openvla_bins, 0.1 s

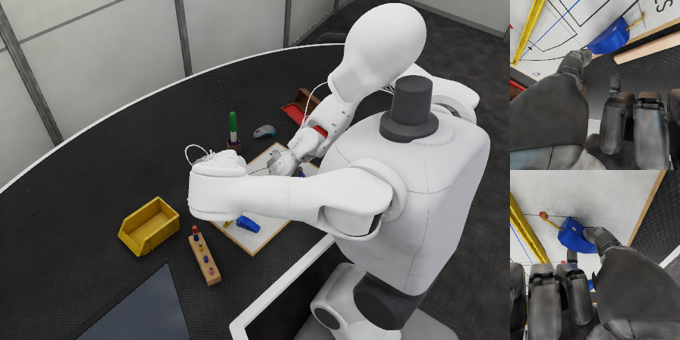R 90 72 1409, -2 58 82, 99 -12 12, 24, tips -51 -80 195, -48 -112 195, -28 -79 95, -8 -80 88, 11 -87 81. L -127 36 1380, 7 60 80, -85 -38 36, 43, tips -52 74 192, -52 127 193, -26 85 90, -5 87 85, 13 92 75. Camera 1111, 0 -69 -73

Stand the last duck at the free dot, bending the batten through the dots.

129 124 126 126 122 120 28 128 128 128 128 128 128 128 128 128 128 128 128 128 128 128 128 128 128 128 128 128 120 128 128 128 128 128 128 128 128 128 128 128 128 128 128 128
